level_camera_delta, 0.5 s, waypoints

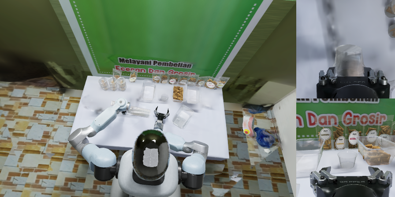R 159 1415 663, 23 25 94, 97 0 -24, 92. L -162 1380 628, 1 95 32, 23 -31 92, 65. Camera 1477, 2 88 47, 100 -2 0

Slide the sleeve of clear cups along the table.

R500500500500500500501 L528471487541545532497
